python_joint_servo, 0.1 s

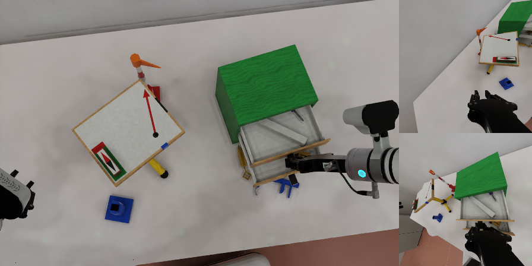R joints 44 47 -5 106 59 11 -114, 282 -209 128, 31 50 -81, 8 -86 -50, 15. L joints -32 -35 145 129 137 39 -210, 341 294 231, 52 -8 -85, -70 -62 -36, 25. Camera 171 13 935, 25 -6 -97, -23 -97 0
right.servo_j([0.765, 0.829, -0.081, 1.850, 1.035, 0.189, -1.998])
right.gripper.move(0.015)
left.servo_j([-0.567, -0.606, 2.537, 2.254, 2.384, 0.679, -3.661])
left.gripper.move(0.025)

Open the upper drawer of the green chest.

right.servo_j([0.676, 0.809, -0.020, 1.896, 1.046, 0.155, -2.063])
right.gripper.move(0.000)
